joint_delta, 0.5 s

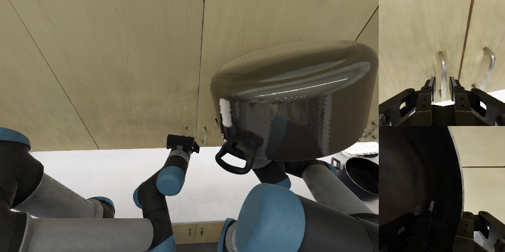R joints -206 -99 136 -287 -42 -204, 324 -96 725, 52 57 64, 41 48 -77, 17. L joints -254 -98 144 -178 -37 -42, 425 12 441, 88 -17 -44, -18 -98 1, 22. Camera -61 19 1074, 67 -3 -75, -2 -100 2

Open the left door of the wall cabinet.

R500500500500500500483 L509516494481495511500
